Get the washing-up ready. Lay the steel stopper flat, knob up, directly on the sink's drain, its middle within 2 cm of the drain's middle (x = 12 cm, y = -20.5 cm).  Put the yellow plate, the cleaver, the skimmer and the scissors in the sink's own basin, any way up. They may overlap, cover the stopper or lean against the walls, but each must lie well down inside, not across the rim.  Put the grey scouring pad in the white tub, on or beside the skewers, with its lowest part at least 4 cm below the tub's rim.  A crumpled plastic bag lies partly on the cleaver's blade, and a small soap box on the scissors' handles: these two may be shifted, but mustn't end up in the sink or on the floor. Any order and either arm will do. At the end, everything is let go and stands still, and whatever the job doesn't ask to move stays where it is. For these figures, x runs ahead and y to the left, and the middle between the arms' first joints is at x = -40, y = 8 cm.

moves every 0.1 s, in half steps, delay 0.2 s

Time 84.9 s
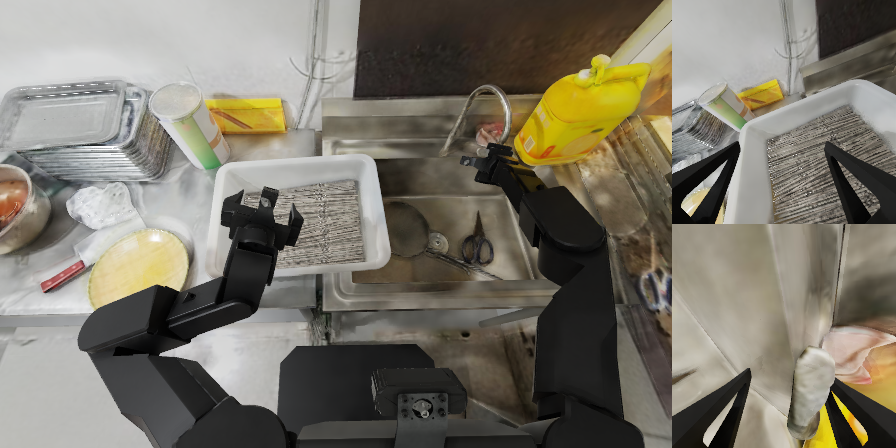C565 R626693403515564575516423562072e610620301 L466628326499535594594533489099e399636262

R491488492497496501481
R489488491497496501488
R488486493500496500480
R489488491500496500487
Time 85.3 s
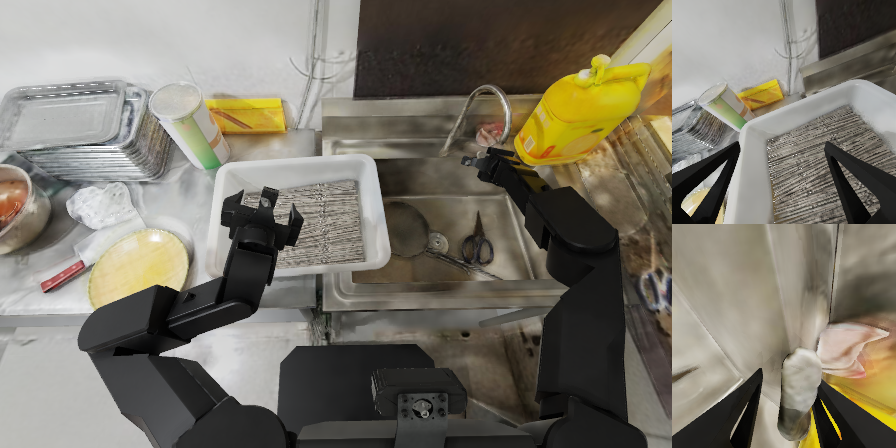C565 R626691401515564575516423562046e614618300 L466628326499535594594533489099e399636262

R489490496500496500464
R486492501500494500471
R485496503500496500476
R487496502500496500476
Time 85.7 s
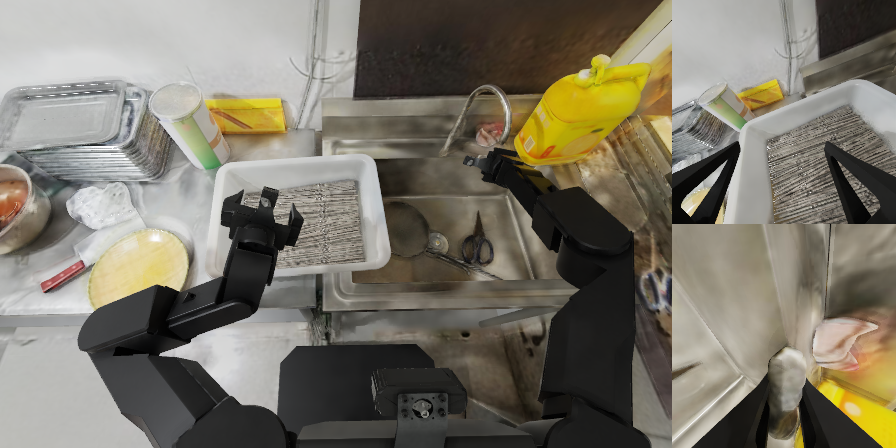C565 R626690400515564575516423562024e617616298 L466628326499535594594533489099e399636262

R486496504500496500476
R490476497
R492456491
R497438485
R499434481
